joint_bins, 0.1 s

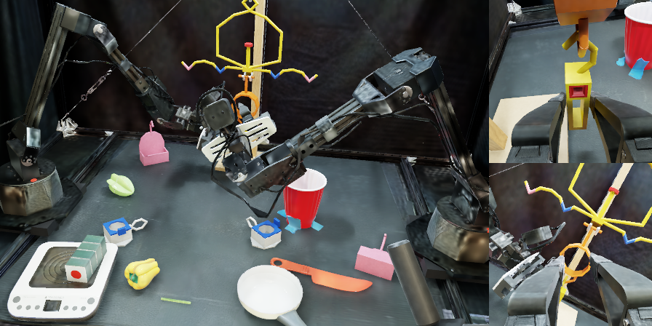R joints 13 32 5 -103 98 97, 100 25 251, 93 27 26, 11 -87 49, 25. L joints 47 26 29 65 -57 -28, 245 14 99, -8 -97 -25, -99 10 -7, 19. Camera -808 -98 618, 88 9 -47, 12 -99 4

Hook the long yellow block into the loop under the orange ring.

128 128 128 128 128 128 103 128 129 128 129 127 125 1
